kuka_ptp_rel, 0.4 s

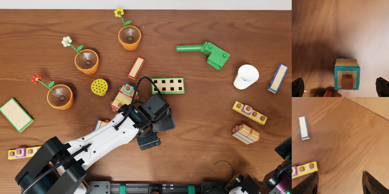R joints -47 25 37 -47 1 1, 136 -407 223, 53 -61 -58, -75 -66 0, 46. L joints -47 93 52 -39 5 26, 201 22 58, 8 -18 -98, -96 -29 -2, 76. Camera 24 31 901, 34 0 -94, 0 -100 0

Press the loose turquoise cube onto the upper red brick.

R: GRIP(47.5)
L: PTP_REL {A1 -0.33, A2 2.83, A3 -1.64, A4 4.41, A5 -0.16, A6 -0.31}
L: GRIP(75.9)
